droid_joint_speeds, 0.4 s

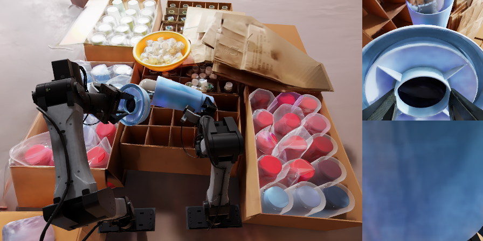R joints 3 114 33 78 7 -71, 465 -162 404, 100 -8 -6, 3 -31 95, 91. L joints 15 81 101 -85 43 -45, 290 126 639, 48 -57 -66, 55 -38 74, 56. Camera -108 -28 1127, 56 -3 -83, -4 -100 1

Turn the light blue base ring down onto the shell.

[-0.75, 0.15, 0.26, -0.18, -1.41, 0.30, 0.49, -0.63, -0.25, -0.26, 0.45, -0.32, -0.69, 0.85]
